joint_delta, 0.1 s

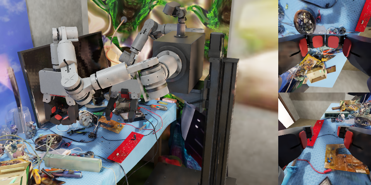R joints -2 79 122 73 -140 -45 37, 308 80 105, -16 87 -46, 98 18 0, 106. L joints -158 -68 137 -88 -65 122 33, 461 395 162, 0 0 -100, -100 -4 0, 0. Camera -420 1593 866, 35 -87 -34, -93 -37 0

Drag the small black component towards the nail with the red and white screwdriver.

R529516475493495476520499 L486483489542521503534500
